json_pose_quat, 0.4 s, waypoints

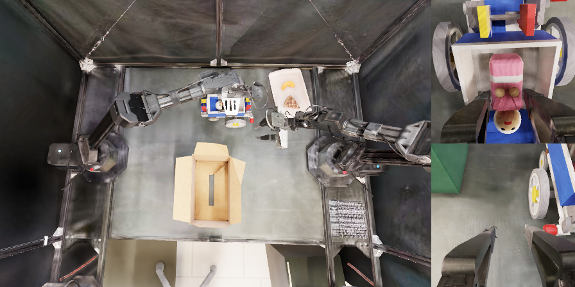R 96 -155 94, -5 76 -65, 100 6 -1, 30. L 207 -35 84, -1 2 -100, -100 -4 1, 36. Camera -144 -1 987, 21 1 -98, 2 -100 -1
{"right": {"position": [0.096, -0.155, 0.094], "rotation": [0.307, -0.626, -0.658, -0.285], "gripper": 0.030}, "left": {"position": [0.207, -0.035, 0.084], "rotation": [0.002, -0.721, 0.693, 0.011], "gripper": 0.036}}

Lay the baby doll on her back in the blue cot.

{"right": {"rotation": [0.307, -0.626, -0.657, -0.285]}, "left": {"position": [0.209, -0.036, 0.135], "rotation": [0.001, -0.721, 0.693, 0.006], "gripper": 0.041}}
